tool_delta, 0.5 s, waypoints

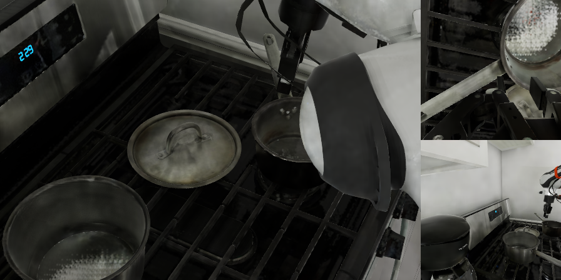R 124 644 828, -12 99 -3, -28 -6 -96, 36. Camera 801, 0 68 73, 100 0 0

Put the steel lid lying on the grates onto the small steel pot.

R379572513501513422505
